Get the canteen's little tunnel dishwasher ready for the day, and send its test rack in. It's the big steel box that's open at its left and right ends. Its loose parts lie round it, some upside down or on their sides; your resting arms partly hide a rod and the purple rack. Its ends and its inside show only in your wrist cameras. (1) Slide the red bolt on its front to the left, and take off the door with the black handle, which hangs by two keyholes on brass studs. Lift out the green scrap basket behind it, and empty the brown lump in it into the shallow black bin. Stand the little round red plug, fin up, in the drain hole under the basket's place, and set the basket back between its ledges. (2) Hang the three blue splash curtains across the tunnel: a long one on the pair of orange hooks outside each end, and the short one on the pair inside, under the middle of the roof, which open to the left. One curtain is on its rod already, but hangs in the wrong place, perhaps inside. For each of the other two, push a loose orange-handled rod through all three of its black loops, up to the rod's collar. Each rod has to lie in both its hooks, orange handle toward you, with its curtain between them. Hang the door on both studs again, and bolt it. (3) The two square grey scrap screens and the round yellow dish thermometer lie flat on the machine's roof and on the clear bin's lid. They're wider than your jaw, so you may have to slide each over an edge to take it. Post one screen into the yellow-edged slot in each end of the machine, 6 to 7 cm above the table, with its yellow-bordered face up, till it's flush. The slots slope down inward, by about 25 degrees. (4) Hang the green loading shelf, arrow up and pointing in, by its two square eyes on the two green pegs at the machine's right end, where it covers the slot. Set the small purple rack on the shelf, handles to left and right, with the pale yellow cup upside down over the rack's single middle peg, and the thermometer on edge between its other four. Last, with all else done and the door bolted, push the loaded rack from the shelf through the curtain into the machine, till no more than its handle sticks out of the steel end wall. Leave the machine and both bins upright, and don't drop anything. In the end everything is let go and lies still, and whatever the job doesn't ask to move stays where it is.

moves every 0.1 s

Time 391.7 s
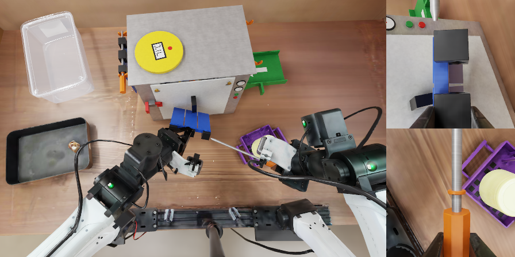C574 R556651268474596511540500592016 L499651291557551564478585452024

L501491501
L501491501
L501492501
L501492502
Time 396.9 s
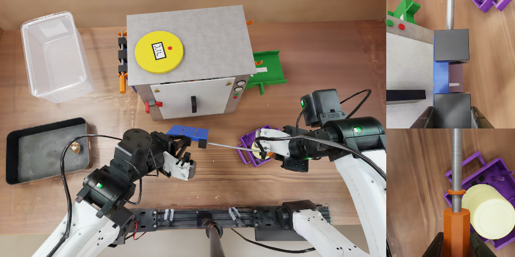C574 R556655277472596505516500599016 L497653285564558550490571430024

L510497500
L512497499501502499490
L512495499
R494499500 L514494498501503498490
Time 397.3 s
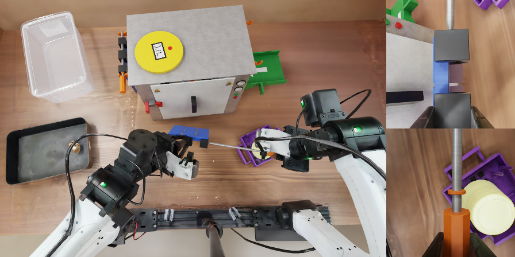C574 R557655277475597505516499599016 L498654286562560551490570430024

R490499500 L515493498501503498490
R488499501500499503490 L516492497501503497490
R485498501500498504490 L518490497501504496490
R482498502501497505490 L520488496501505495490
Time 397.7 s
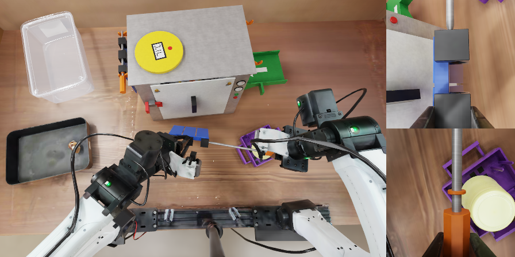C574 R558656277479598505518499598016 L498656286558562553490570429024

R500500500500500500490 L500500500500500500490
R500500500500500500490 L500500500500500500490
L502499499
L503501499
R497498499500498504490 L500498499500503498490
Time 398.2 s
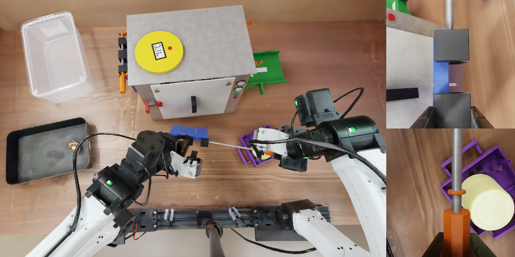C574 R558656277479598505518498598016 L498657287557563553490570429024

R496497498500497507490 L498495499500504497490
R495497498501496509490 L497494498500506496490
R497497499501496507490 L499491496501508495490
R500499499501497503490 L499489495502509494490
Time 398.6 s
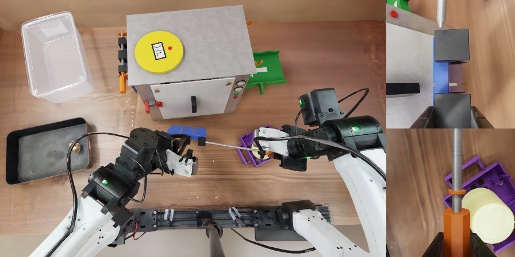C574 R555655277470595505515500599016 L496656287559561552491569428024

R503500499 L500489495502509495490
R505501499 L501491495501508496490
R506501500 L503494496501507497490
R507502500501501497490 L504493497502505498490
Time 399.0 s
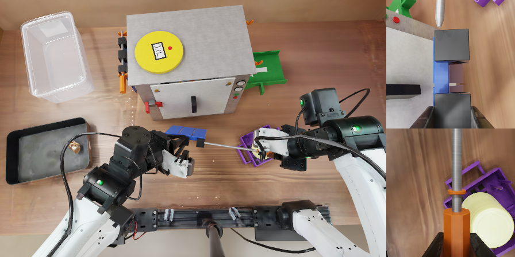C574 R554654277468595505514500599016 L495655286563560549490569428024

R506502499500501497490 L504493498502504498490
R505502499500501497490 L503494499502503498490
R504502499 L503493499502503498490
R503501499 L502494499502503499490
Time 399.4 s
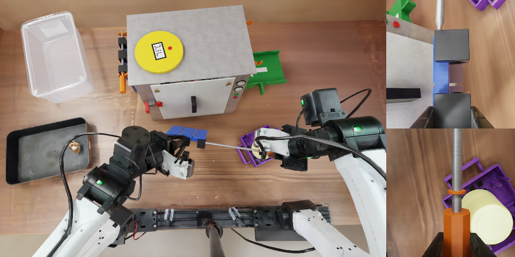C574 R555654277470595505514499599016 L496655286564560548489569429024

R502501499 L501495500
R502502499 L501495500
L501496501
L500497502
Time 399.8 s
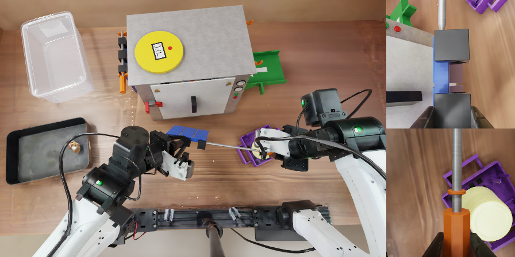C574 R556654277471596506514498599016 L496654285566559547488570429024

L500497502
L500497502
L500497502
L500497502
L500497502
L500498501
hold
